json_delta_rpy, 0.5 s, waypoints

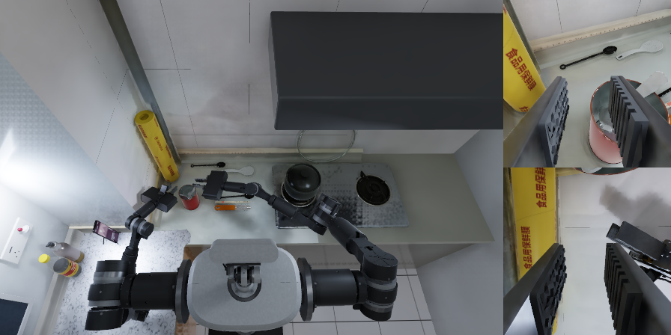R 532 234 226, 26 93 -25, -96 27 1, 23. L 516 354 208, 80 -39 -46, -44 -90 1, 26. Camera -130 -2 1444, 52 -3 -85, -2 -100 2

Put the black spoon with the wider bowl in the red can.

{"right": {"position": {"x": -0.3, "y": -2.8, "z": 5.4}, "rotation": {"roll": -0.3, "pitch": -0.6, "yaw": 0.1}}, "left": {"position": {"x": 1.9, "y": 5.0, "z": 0.8}, "rotation": {"roll": 0.7, "pitch": 0.1, "yaw": 0.5}, "grip": 0.31}}
